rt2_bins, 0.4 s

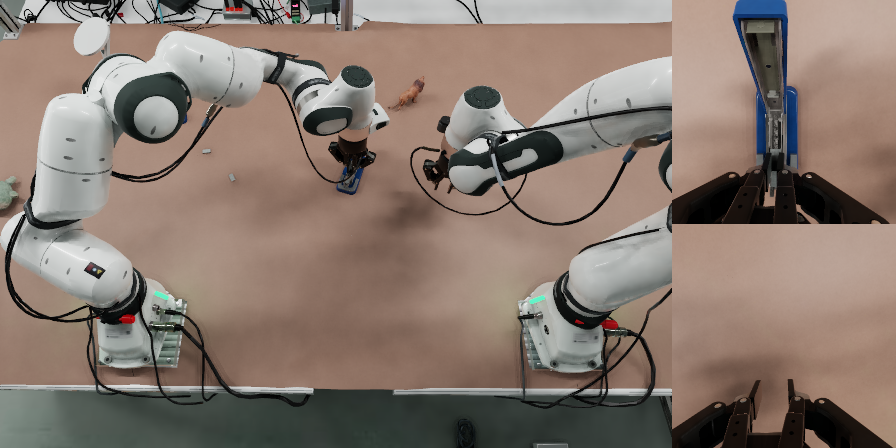R 302 -251 93, 0 0 -100, -29 -96 0, 32. L 385 -7 49, -6 1 -100, -32 -95 1, 10. Camera -286 19 1137, 42 1 -91, 1 -100 -1

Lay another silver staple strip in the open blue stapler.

0 128 128 128 128 128 128 163 127 128 128 129 128 128 187
